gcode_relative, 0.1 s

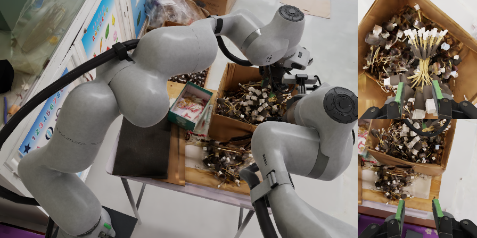R 374 -218 338, 40 15 -90, 34 -94 0, 46. L 601 -159 204, 5 -3 -100, -71 -70 -1, 46. Camera -183 -111 1136, 51 19 -84, 34 -94 0

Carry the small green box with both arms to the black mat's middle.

T1 G91 G1 X3.2 Y12.2 Z-3.4 A-0.1 B0.1 C2.2 S45.1
T2 G91 G1 X0.4 Y2.3 Z12.6 A-0.2 B-0.1 C-0.3 S45.4
